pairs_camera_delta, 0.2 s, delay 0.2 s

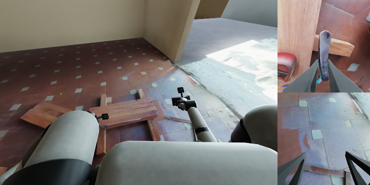R 346 62 805, 14 -6 99, 98 -14 -15, 89. L -312 273 705, 7 76 65, 48 54 -69, 21. Base. Camera 849, 1 -69 -72

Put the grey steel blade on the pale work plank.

R: rotation rx=+0.1 ry=+0.1 rz=-0.1 | L: position x=+26 y=-30 z=+22 rotation rx=+0.5 ry=-1.6 rz=+0.2 grip=-5 | base forward=+0 left=+0 turn_left=+0.0
